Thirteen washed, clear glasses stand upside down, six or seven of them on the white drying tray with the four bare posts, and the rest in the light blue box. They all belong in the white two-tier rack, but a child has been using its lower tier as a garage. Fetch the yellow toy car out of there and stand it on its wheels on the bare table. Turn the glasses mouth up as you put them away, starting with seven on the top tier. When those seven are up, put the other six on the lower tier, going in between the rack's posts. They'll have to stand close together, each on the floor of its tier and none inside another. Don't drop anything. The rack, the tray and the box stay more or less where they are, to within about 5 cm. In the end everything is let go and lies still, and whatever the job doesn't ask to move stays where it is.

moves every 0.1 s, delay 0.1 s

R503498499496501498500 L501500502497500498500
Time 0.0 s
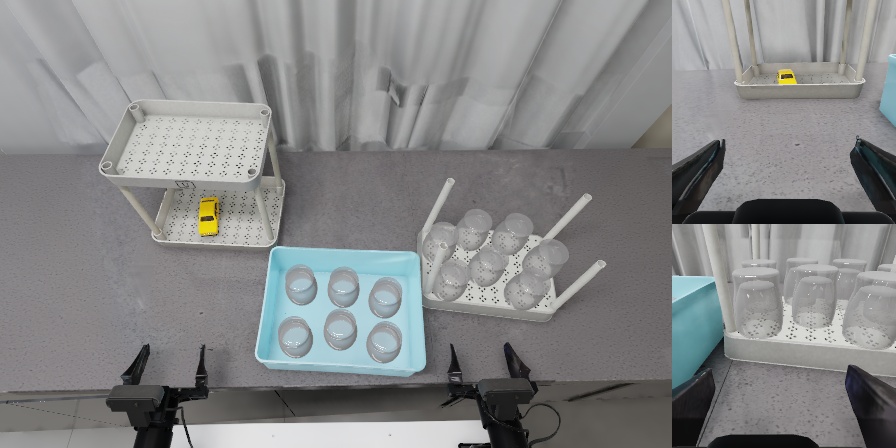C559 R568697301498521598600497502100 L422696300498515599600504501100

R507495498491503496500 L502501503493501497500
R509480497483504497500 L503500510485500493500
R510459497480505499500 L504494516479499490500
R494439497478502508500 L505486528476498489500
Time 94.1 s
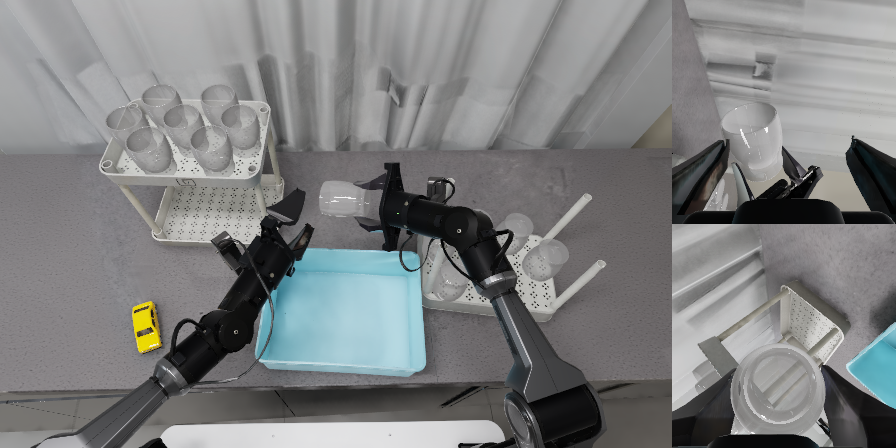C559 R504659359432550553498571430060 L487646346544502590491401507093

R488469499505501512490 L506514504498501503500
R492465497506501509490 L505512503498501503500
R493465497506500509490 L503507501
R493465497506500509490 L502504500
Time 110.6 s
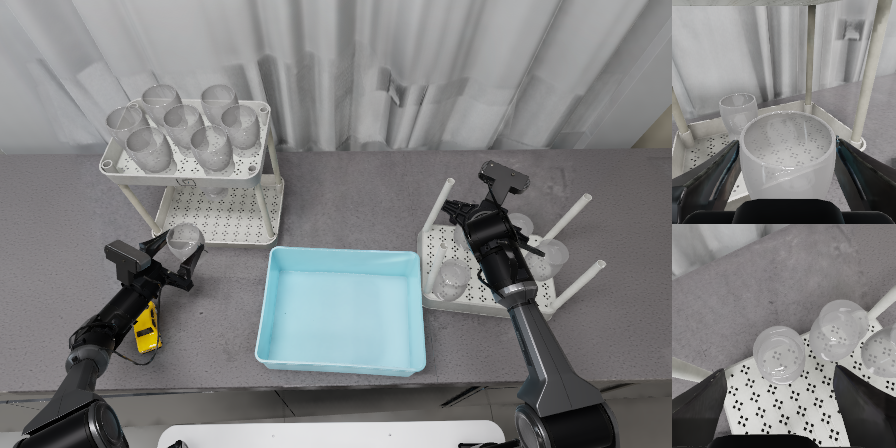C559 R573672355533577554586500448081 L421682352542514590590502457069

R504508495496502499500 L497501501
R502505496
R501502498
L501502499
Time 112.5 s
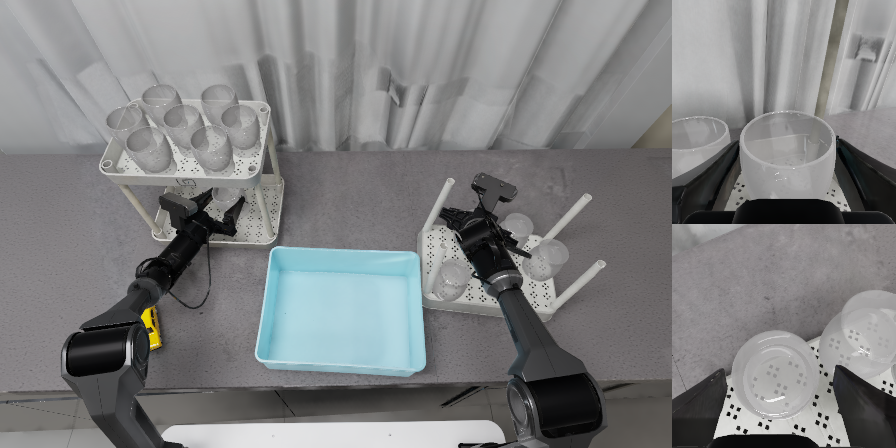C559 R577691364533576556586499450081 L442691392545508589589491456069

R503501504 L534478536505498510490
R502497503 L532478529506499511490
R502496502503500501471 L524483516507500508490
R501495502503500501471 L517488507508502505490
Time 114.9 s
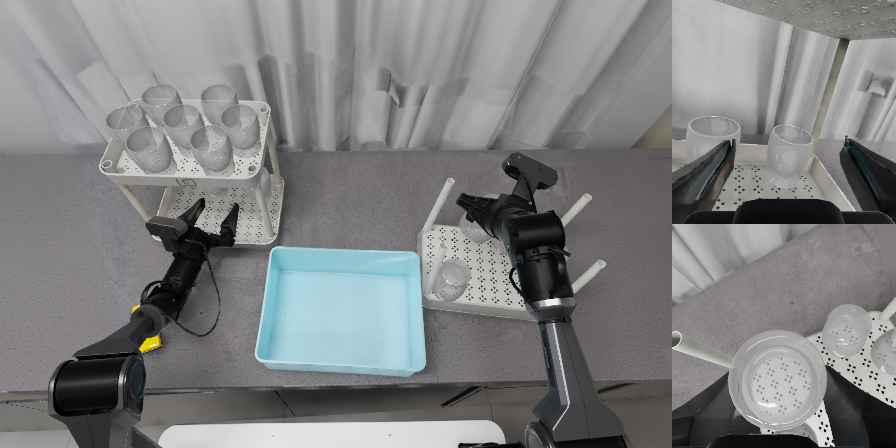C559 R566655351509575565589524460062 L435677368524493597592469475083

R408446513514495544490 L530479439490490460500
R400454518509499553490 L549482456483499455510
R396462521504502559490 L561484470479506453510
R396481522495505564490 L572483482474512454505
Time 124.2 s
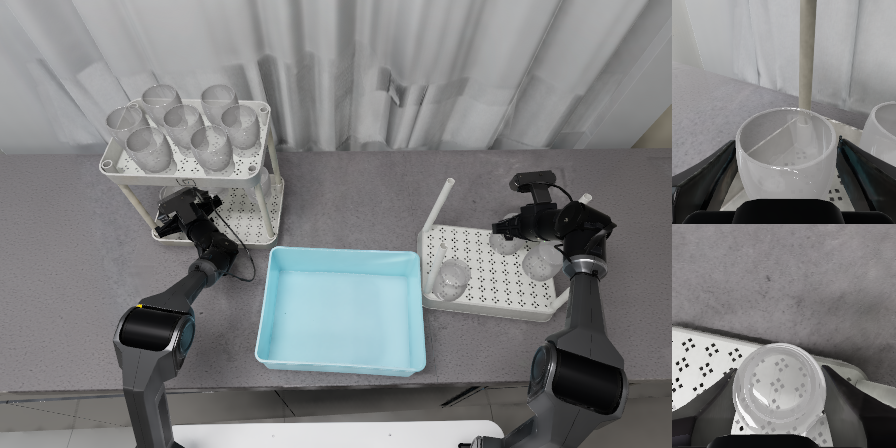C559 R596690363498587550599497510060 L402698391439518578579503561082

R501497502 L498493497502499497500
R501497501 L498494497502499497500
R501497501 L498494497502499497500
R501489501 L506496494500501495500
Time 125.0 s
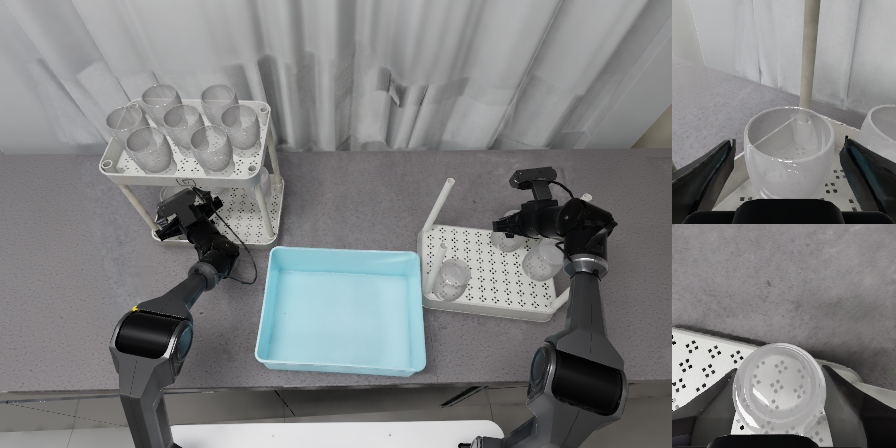C559 R596685363499586551599495511060 L406697387441520578580500560083

R481446493507508505490 L528489461506507491500
R471436487511513511490 L537484450510512483500
R465428483514516516490 L545480444512517478500
R460423480518519524490 L556474443514521472500
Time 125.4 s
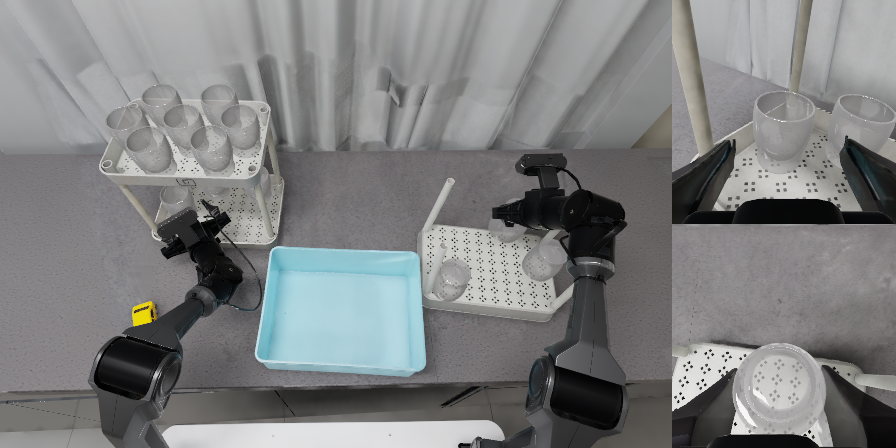C559 R588669360498582557600503498060 L416690371453520586584482550083

R457421479521521529490 L564472446514523468500
R451422480523520536490 L572469453513525464500
R446426482523519542490 L575468458512525462500
R439432490522514548490 L579465464509526461500
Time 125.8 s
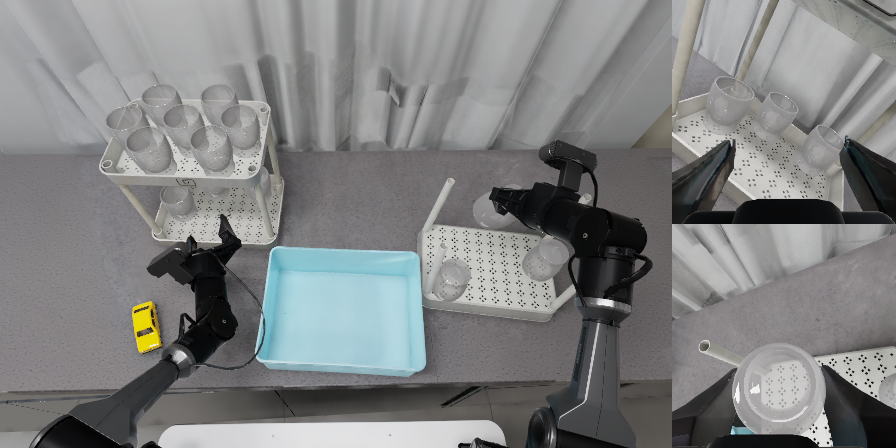C559 R572645351488566575590539480060 L439675354485512598578441520083

R433436495521510553490 L582464468506528461500
R427448500517504557490 L584463472501529461510
R423458503514499559490 L586462475498530462510
R423482507507494555490 L587460480494530463505
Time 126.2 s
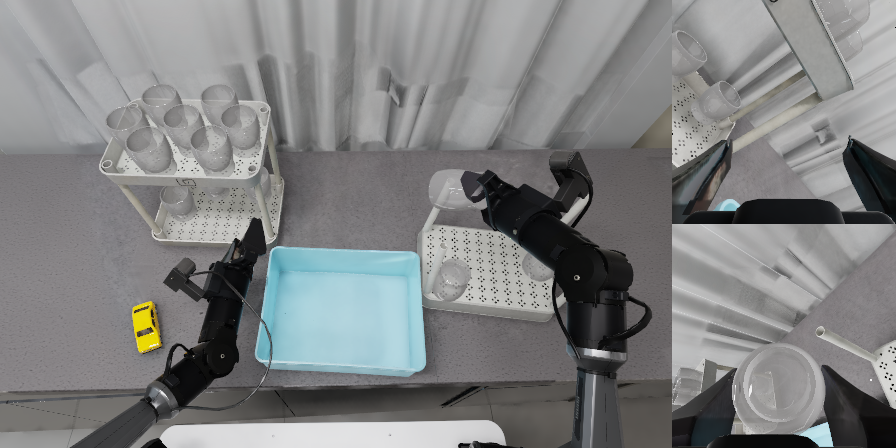C559 R547630347462539584551585484060 L465658343519502598545411493092

R424500509502492551490 L588460482491530464500
R436516509498492538490 L584464487488528468500
R448524508497493527490 L580470492486526472500
R467519507498495515490 L563485499487519481500
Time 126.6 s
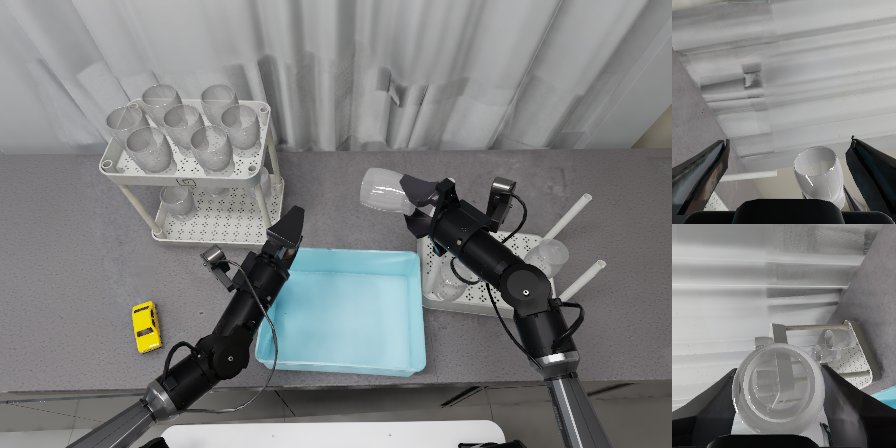C559 R520637347439517577508598484060 L492639337550493587499400492093

R478514506498496509490 L547495503489513488500
R487505505499498505490 L528505505492506495500
R491499503500498503490 L517510505494503498500
R493496502500497502490 L511511505496501500500
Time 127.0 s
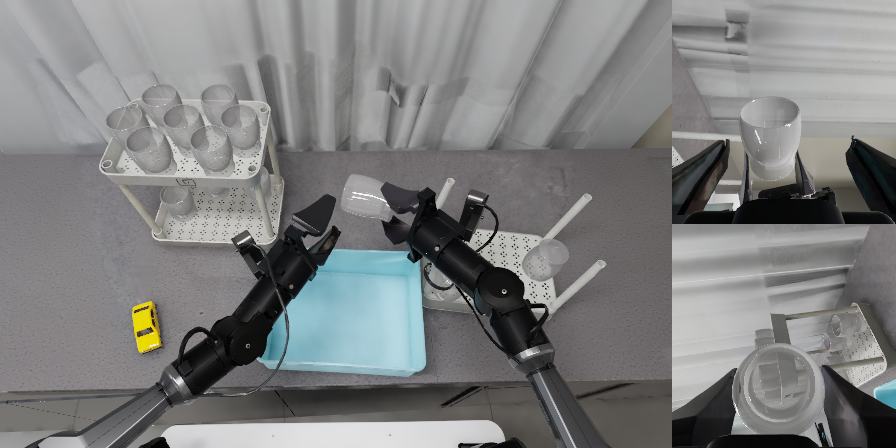C559 R518640348439515578503599483060 L499636337555493583492400497093

R493496501500496501490 L509512505496501500500
R493497500500496501490 L509511505496501500500
R493496500500496501490 L508511505496501500500
R493496500500496501490 L507509504497501500500
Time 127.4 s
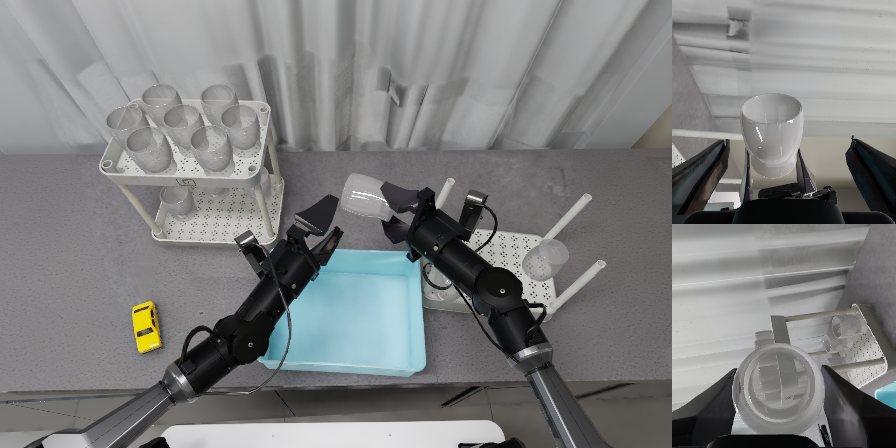C559 R518640349439516577503598483060 L501638338556494583492400498093

R495495499500497501490 L504505502
R497496499
R499497499
hold
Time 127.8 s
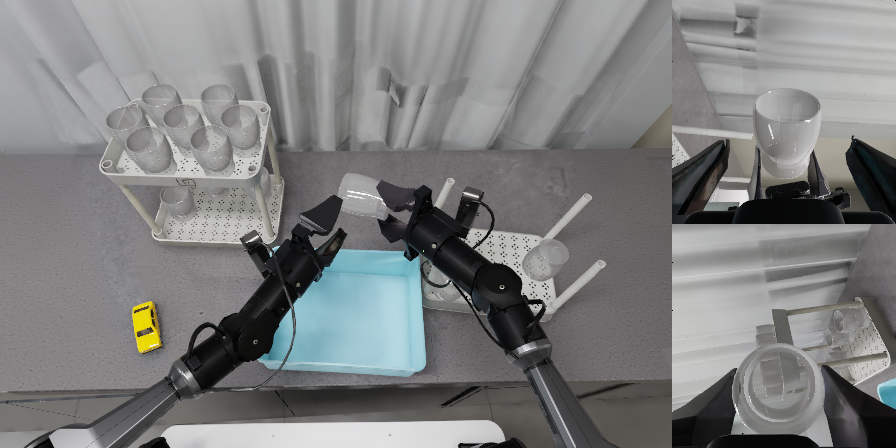C559 R516639348436515575503599483060 L502639339556496583492400500093

hold
hold
hold
L503499507
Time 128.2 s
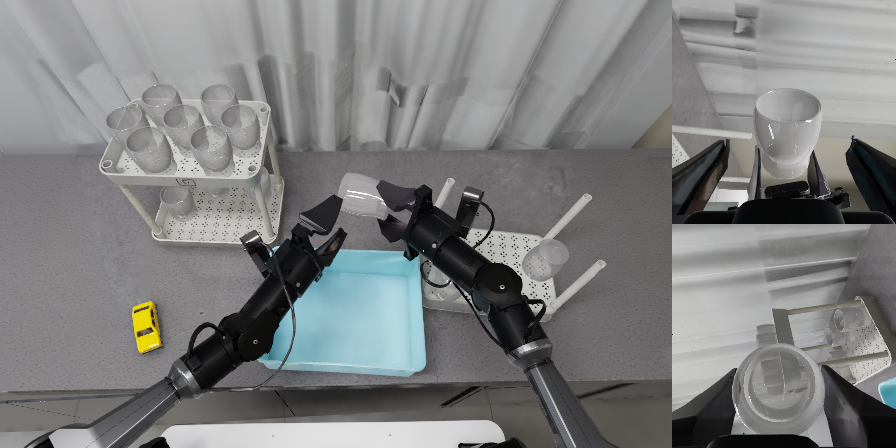C559 R516639348436515575503598483060 L502639339556496582492400500093

L505499515500499501500
L508498523
L508497528501498501500
L507496526
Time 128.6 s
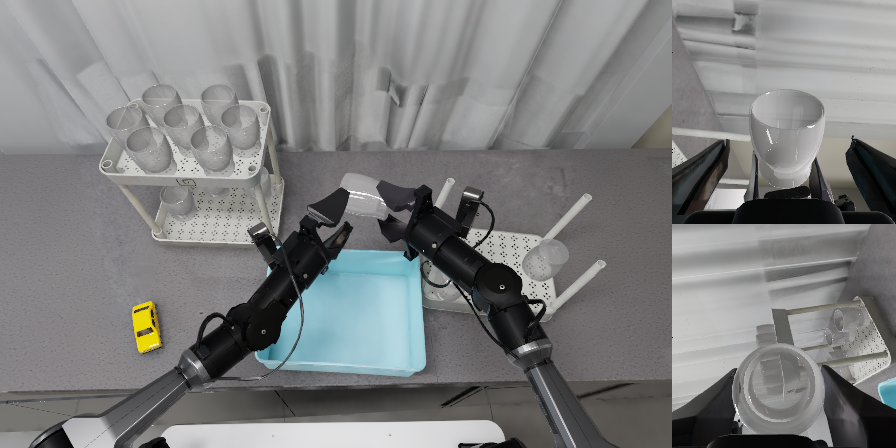C559 R516639348436515575503598483060 L506639344557496582493400500093

L506495523502498500500
L503494517
L499493513
L496493507
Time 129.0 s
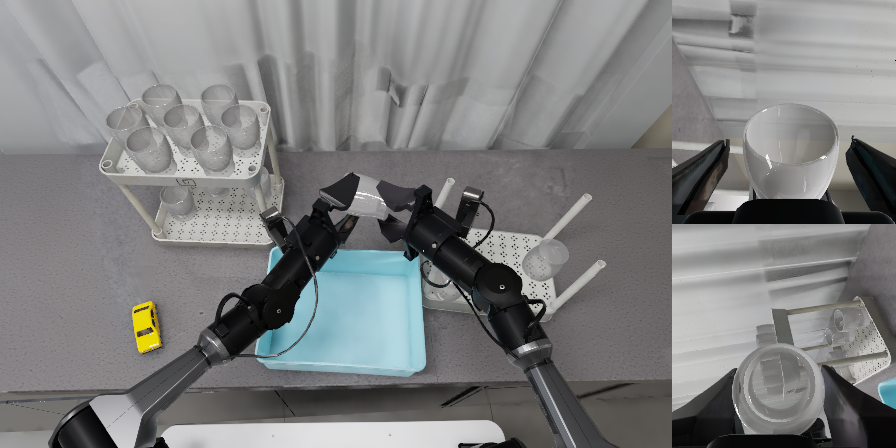C559 R516639348436515575503598483060 L509639351556496583494400500093

L495493504
L494494502501498499468
L494494501501498499469
L493494501501498499483
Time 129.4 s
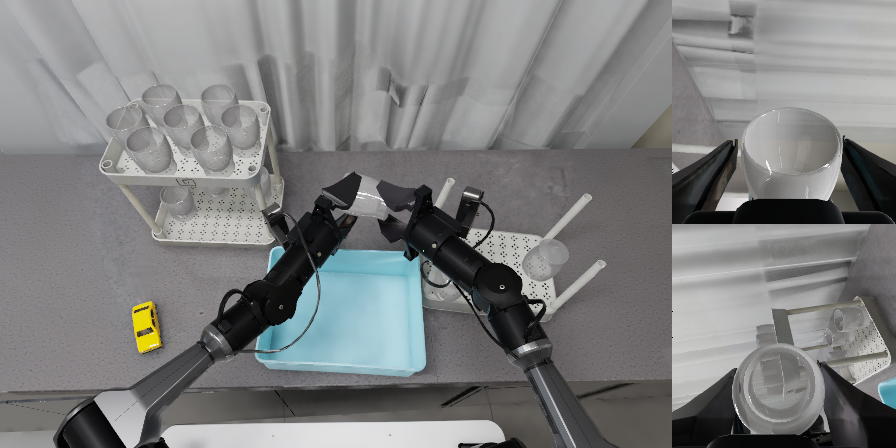C559 R516639348436515575503598482060 L509639351556496583494400500069

L493495502501498499493
L494495501501498499493
L495495501501498499493
R500503500500500500522 L492487501503497497490
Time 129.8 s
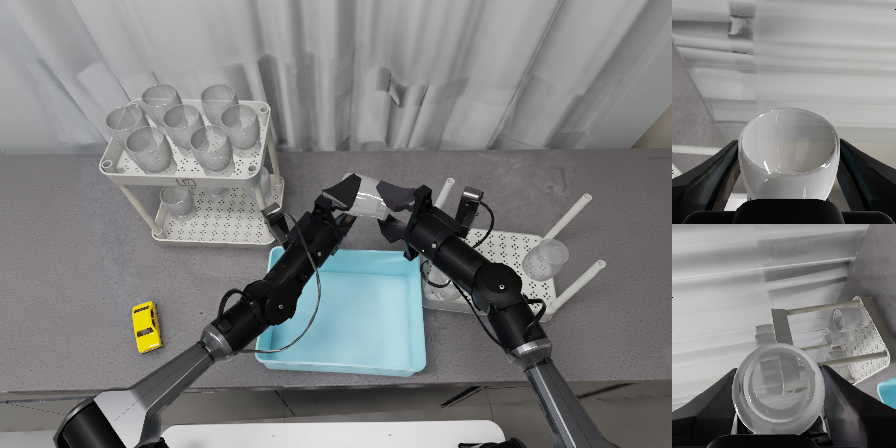C559 R516639348436515575503598482064 L509639351556497583494400500069

R499507501499499499522 L489479501505497496490
R503507498499499499514 L487479501505497495490
R507509494498499498500 L485479500505498495490
R514508486497498499500 L479480500506498496490
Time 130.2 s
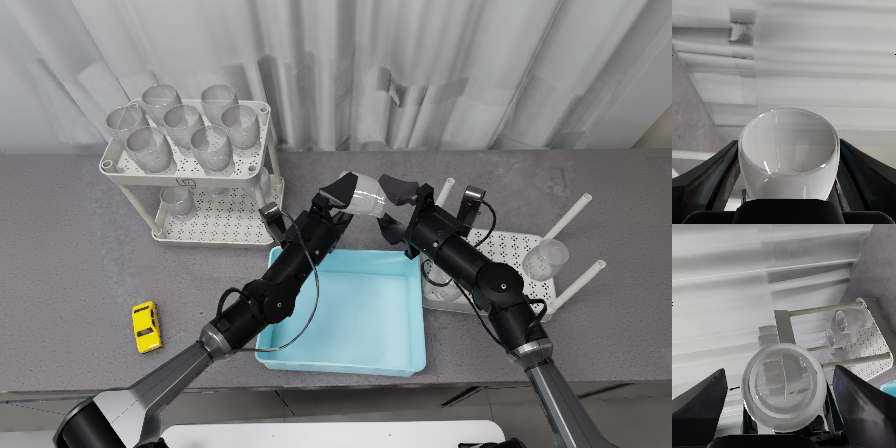C559 R519637348437513577502599484081 L506639353554496584494400499069

R520509478495498499500 L474480501506497498490
R531504473492502497500 L464485499507496502490
R540498472491507494500 L457489496508494506490
R557499480490516484500 L449500489510493515490
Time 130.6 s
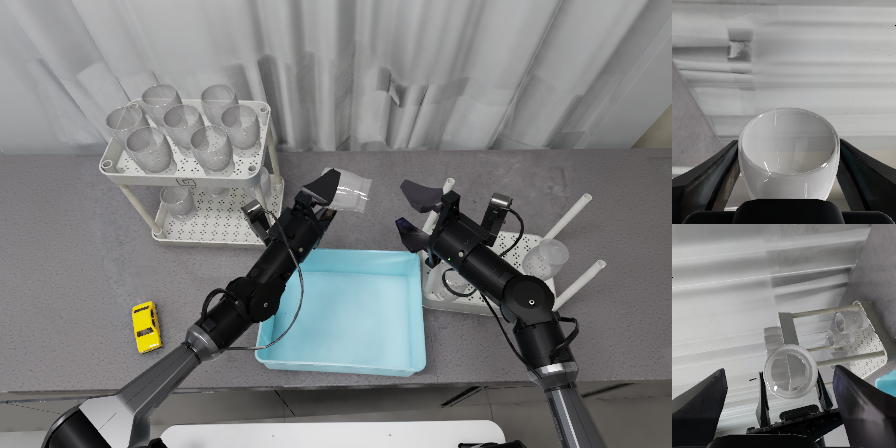C559 R530633339441519578505598480081 L494639353550496586502400494069

R572501491491524476500 L445508484512491523490
R582516504487529468500 L439517480514490532490
R588529514484530463500 L436523479515489538490
R587543520480529461505 L433528484514488542490
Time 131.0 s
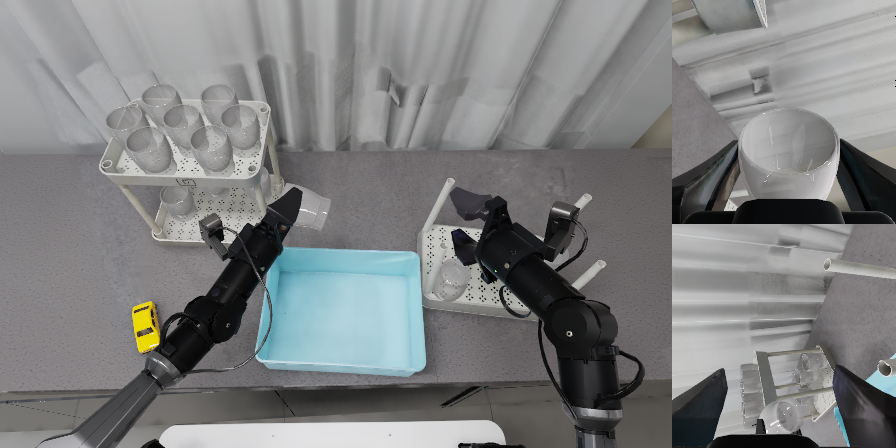C559 R551633336470540587529590468081 L476647347543503590534407486069

R585553525478527461500 L433532489513487544490
R582560528475526461500 L433533499512485545490
R580562527474524460500 L434533506511485546490
R580561524473524459500 L439539514508487547490
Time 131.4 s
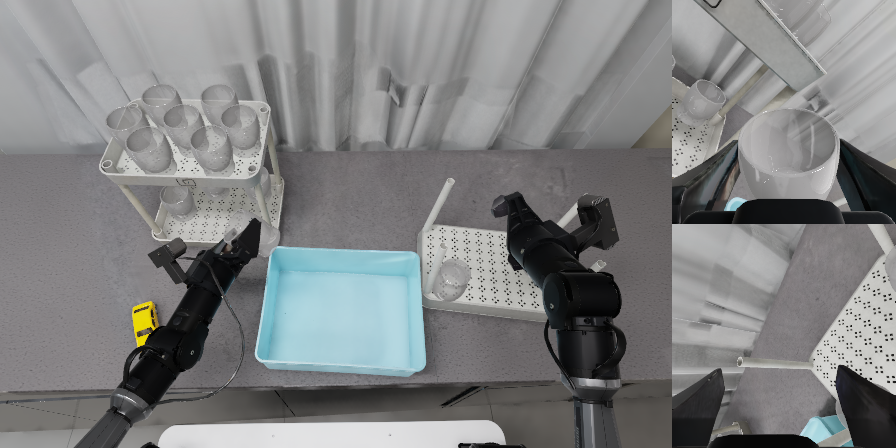C559 R580653342521568570547556432085 L450664345524515596582444488069

R581559521473523457500 L444543519506489548490
R576554516474522458500 L456545521503493543490
R572549511475520459500 L464548521500495539490
R556538506480514467500 L476536516499498527490
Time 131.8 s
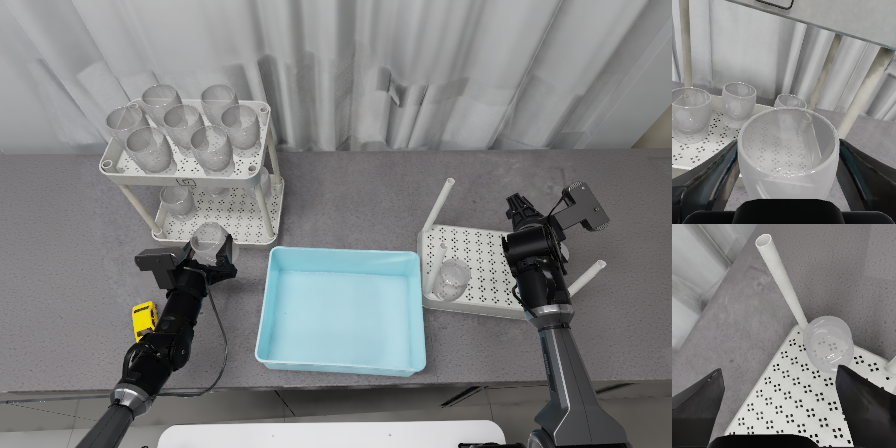C559 R601671347561568541542516411085 L434681349508525597599489494069

R542527502485509474500 L484523512500499518490
R528512499491504482500 L493507509502500508490
R520503496494502486500 L498499507504500503490
R517499495495501488500 L500496506504500501490
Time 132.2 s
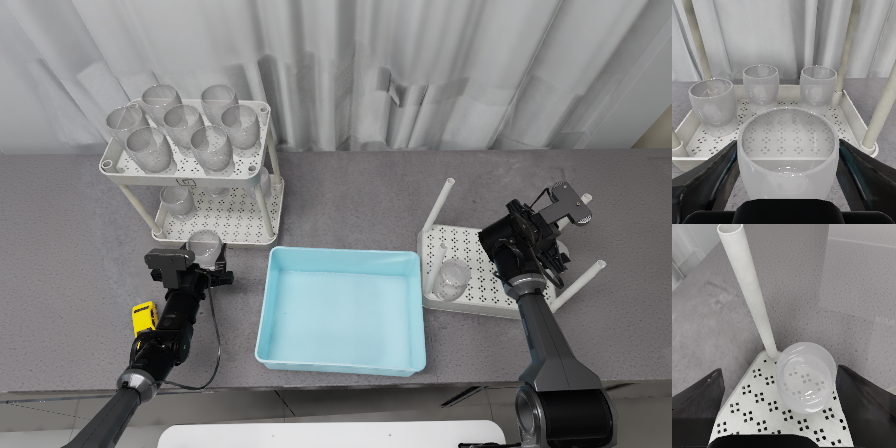C559 R606676349569565534539507408085 L431686350506528596600500494069

R515498495495501489500 L501495506504500500490
R515499495495501489500 L501496505503500500490
R515499495495501489500 L501496505503500500490
R513498496496501490500 L501495504503500500490
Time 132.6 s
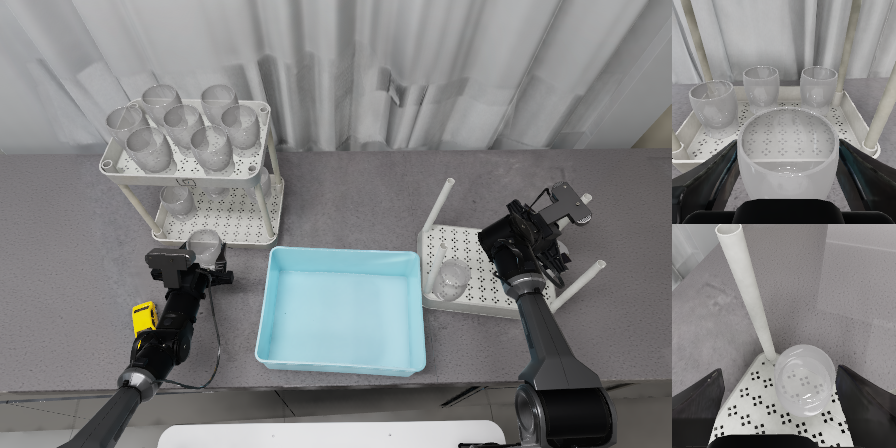C559 R608677348571563532539503408085 L431686351506527596600500494069

R511495498498500492500 L500496503
R508494499499500494500 L500497502
R505495499499500496500 L500498501
R502497499
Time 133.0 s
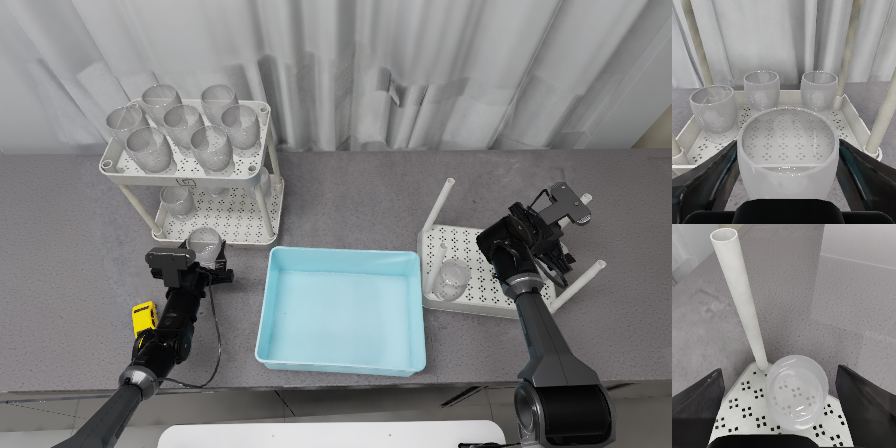C559 R610676348574559532539500408085 L431685351506525597600501494069

hold
hold
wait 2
R499508498 L501496510502500499490
R498516495501500501500 L502493519504499498490
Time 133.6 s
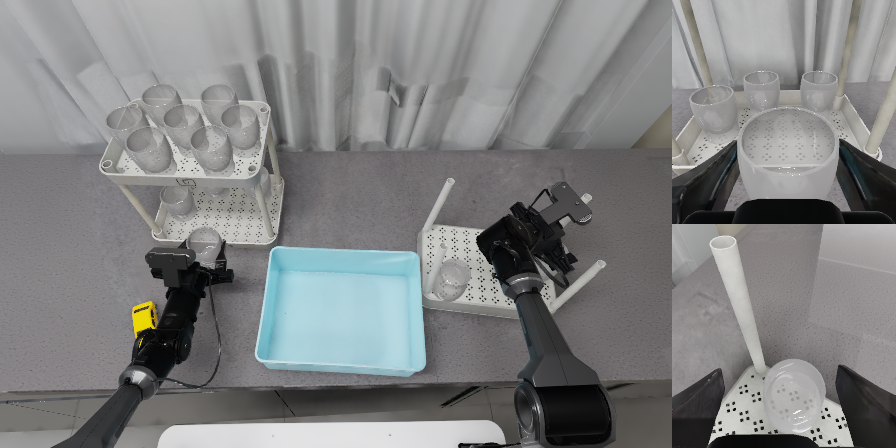C559 R611677347575559530538498408085 L431685353506525597600501494069

R502528494501501502500 L504489538506499497490
R506533495502501502500 L505487552508499495490
R509529499 L506491557507499495490
R511524501501501501500 L506496555506499496490
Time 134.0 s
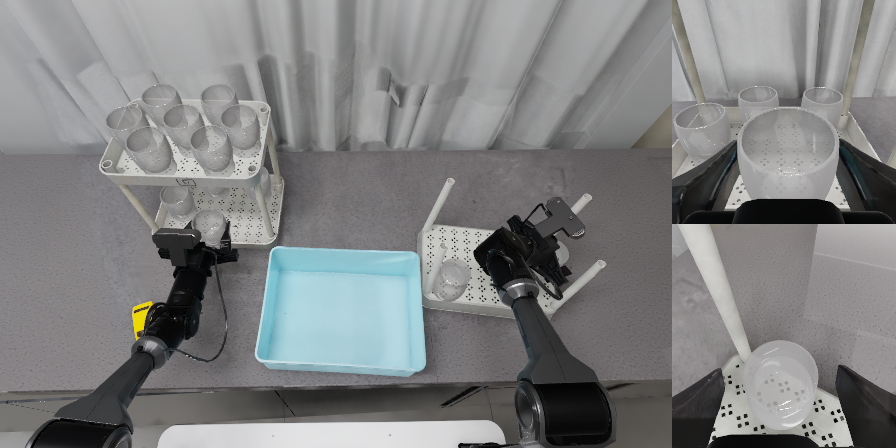C559 R613688345575560529537499407085 L433685370505519598600498495069

R509518502 L504503550502499498490
R507514501 L501507548500499499490
R504508501 L500505542498500501490
R502504500 L499504536497501503490
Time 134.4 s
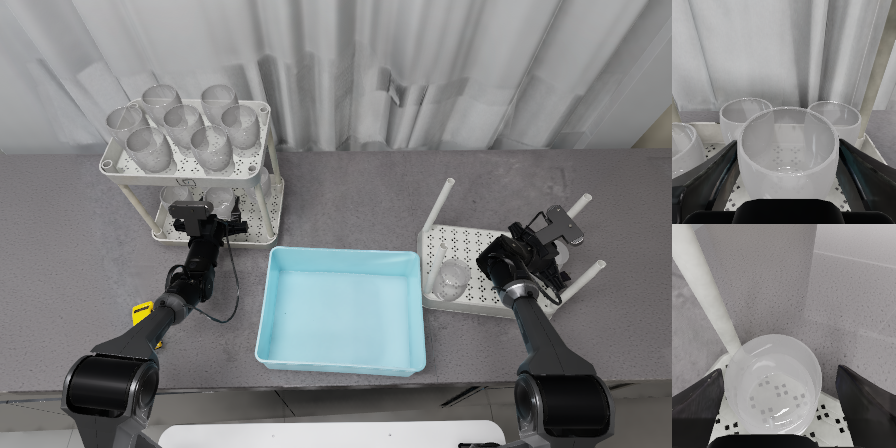C559 R615692345575560529537498407085 L434690386505520598600498495069

R500501500500501501467 L498506522498501503490
R500501499500501501467 L499508512
R500501499500501501480 L499505503
R500501499500501501489 L499499500
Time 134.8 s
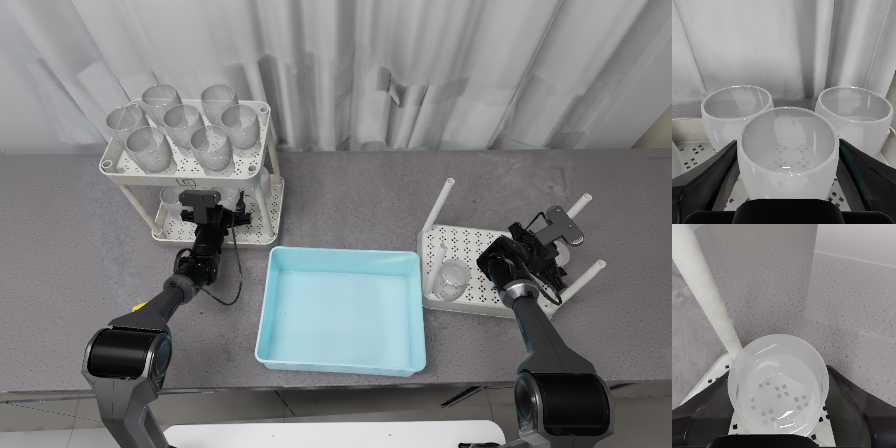C559 R615692346575560529537498407063 L434698392506524597600501494069

R500501499500501501489 L499491498503499499515
R500501499500501501489 L499491497501499499515
L499492496500499499509
L499493496
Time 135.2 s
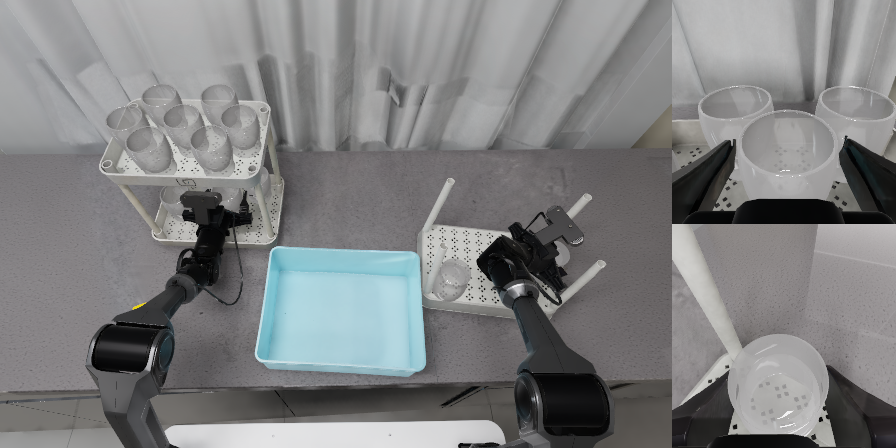C559 R615692346575560529537499407063 L434697393506521598600501494083

L499494496
L499494495
R501491498500500499490 L498500489496500500500
R502481497500500498490 L498508483491500500500
